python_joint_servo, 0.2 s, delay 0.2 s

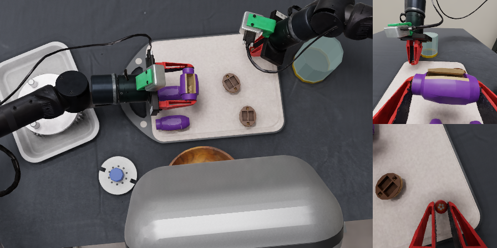R joints 19 142 -87 -5 -52 -16, 474 -159 43, 8 47 -88, 93 -36 -11, 16. L joints -7 145 -86 -71 27 109, 393 6 111, -2 -98 -17, -100 2 1, 68. Camera 154 39 1038, 17 -2 -99, -12 -99 0
right.servo_j([0.340, 2.475, -1.519, -0.093, -0.901, -0.279])
right.gripper.move(0.016)
left.servo_j([-0.115, 2.536, -1.493, -1.236, 0.464, 1.905])
left.gripper.move(0.068)

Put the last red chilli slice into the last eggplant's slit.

right.servo_j([0.343, 2.407, -1.397, 0.042, -0.719, 0.464])
right.gripper.move(0.009)
left.gripper.move(0.027)
